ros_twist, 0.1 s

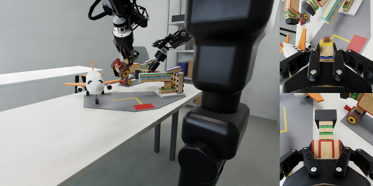R 499 -247 114, 41 42 -81, 69 -72 -2, 64. L 369 74 228, 39 -56 -73, -88 0 -47, 31. Camera -131 587 296, 62 -73 -29, -77 -64 0

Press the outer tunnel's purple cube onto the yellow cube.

right_twist: {linear: {x: 0.012, y: 0.099, z: 0.143}, angular: {x: 0.40, y: -0.28, z: 0.17}}
right_gripper: {position: 0.024}
left_twist: {linear: {x: 0.010, y: 0.074, z: 0.038}, angular: {x: -0.23, y: 0.25, z: 0.34}}
left_gripper: {position: 0.000}
